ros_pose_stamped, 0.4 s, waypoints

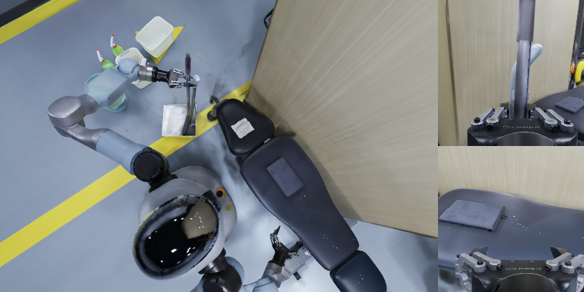R 297 -335 565, 78 21 -59, 25 -97 -2, 104. L 327 493 711, 72 -67 -16, -68 -73 1, 26. Camera 143 26 1634, 11 16 -98, 82 -57 0
right_pose: {position: {x: 0.2970, y: -0.3346, z: 0.5652}, orientation: {x: -0.885, y: -0.106, z: -0.449, w: 0.065}}
right_gripper: {position: 0.1036}
left_pose: {position: {x: 0.3266, y: 0.4932, z: 0.7112}, orientation: {x: 0.711, y: -0.276, z: 0.602, w: 0.238}}
left_gripper: {position: 0.0261}

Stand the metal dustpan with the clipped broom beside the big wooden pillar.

left_pose: {position: {x: 0.2941, y: 0.5350, z: 0.7280}, orientation: {x: 0.690, y: -0.225, z: 0.654, w: 0.213}}
left_gripper: {position: 0.0000}
